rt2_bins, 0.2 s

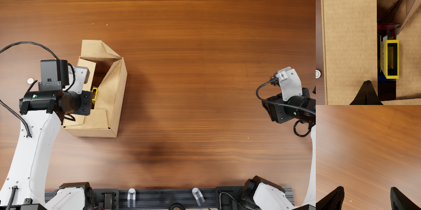R 269 -307 178, 46 18 -87, 35 -94 -1, 49. L 287 251 152, 34 -6 -94, -16 -99 1, 0. Camera 32 32 908, 30 -1 -95, -2 -100 0

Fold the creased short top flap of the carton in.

0 128 128 128 128 128 128 117 170 123 143 127 125 128 255
